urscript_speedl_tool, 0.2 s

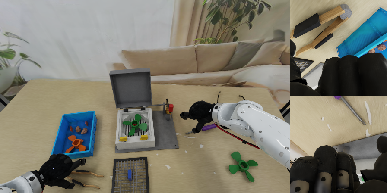R 181 616 394, -25 96 -9, 40 2 -92, 50, tips -30 -98 224, -21 -171 201, -1 -115 125, 6 -114 112, 16 -123 108. L -319 650 196, 30 95 -5, 23 -3 97, 62, tips -29 106 210, -10 182 202, 0 121 121, 2 119 99, 18 123 95. Camera 721, -4 74 68, 100 5 0

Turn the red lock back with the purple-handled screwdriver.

speedl(in_tool([0.256, 0.025, 0.071, 0.04, -0.12, 0.33]), a=5) # right
rq_move(136) # right
set_thumb([0.014, -0.012, 0.000]) # right
set_index([0.009, 0.012, -0.004]) # right
set_middle([0.000, 0.000, 0.000]) # right
set_ring([0.000, 0.000, 0.000]) # right
set_little([0.000, 0.000, 0.000]) # right
speedl(in_tool([0.000, 0.000, 0.000, 0.00, 0.00, 0.00]), a=5) # left
rq_move(88) # left
set_thumb([0.000, 0.000, 0.000]) # left
set_index([0.000, 0.000, 0.000]) # left
set_middle([0.000, 0.000, 0.000]) # left
set_ring([0.000, 0.000, 0.000]) # left
set_little([0.000, 0.000, 0.000]) # left
